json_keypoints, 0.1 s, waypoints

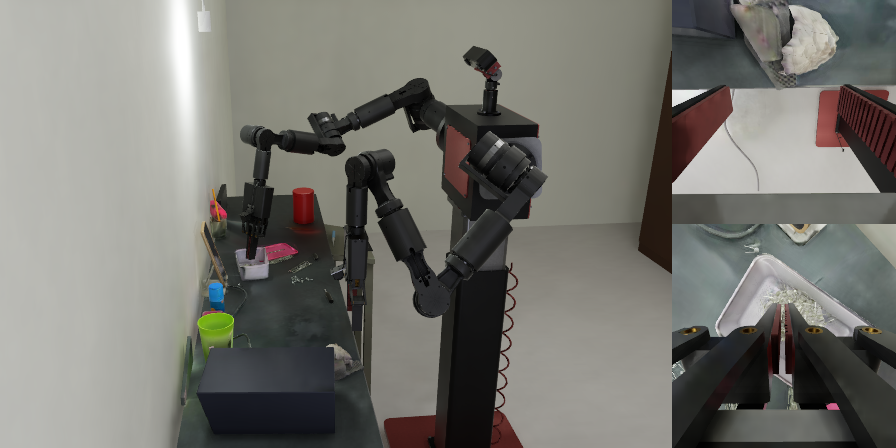R 627 -76 70, 16 15 -98, 67 -74 0, 3. L 376 471 121, 1 2 -100, -1 -100 -2, 86. Camera 548 1776 839, -9 -93 -34, -100 10 0
{"right": {"points": [607.9, -93.3, 186.9, 619.2, -67.1, 69.8, 634.7, -84.3, 69.7]}, "left": {"points": [374.5, 468.9, 241.4, 375.5, 417.9, 120.6, 376.4, 523.5, 122.2]}}

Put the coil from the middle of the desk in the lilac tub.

{"right": {"points": [608.0, -93.5, 181.4, 620.4, -68.9, 64.2, 633.7, -83.8, 64.2]}, "left": {"points": [374.5, 468.7, 241.2, 375.3, 417.6, 120.4, 376.3, 523.2, 121.9]}}
